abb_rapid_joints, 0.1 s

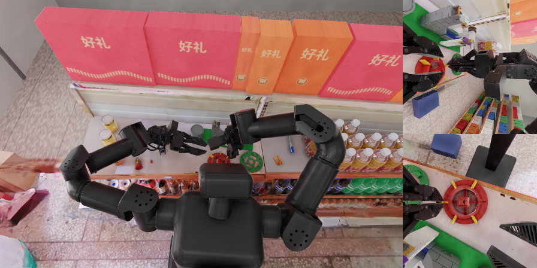R joints -137 -21 130 -122 -66 41 40, 360 -69 46, 0 0 -100, 92 40 0, 4. L joints -79 76 -93 -121 62 1 -43, 358 65 110, -2 -93 -37, -100 2 -1, 32. Camera -167 46 1088, 53 3 -85, 8 -100 1
T_ROB_R: MoveAbsJ [-137.3,-21.3,129.6,-122.0,-66.4,40.6,39.8], vmax, fine, tool0;
T_ROB_R: g_MoveTo 3.5;
T_ROB_L: MoveAbsJ [-79.2,76.4,-92.9,-120.9,61.9,0.9,-43.4], vmax, fine, tool0;
T_ROB_L: g_MoveTo 31.6;

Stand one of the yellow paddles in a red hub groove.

T_ROB_R: MoveAbsJ [-136.8,-21.3,129.8,-122.0,-66.4,40.6,39.4], vmax, fine, tool0;
T_ROB_R: g_MoveTo 0.0;
T_ROB_L: g_MoveTo 32.1;
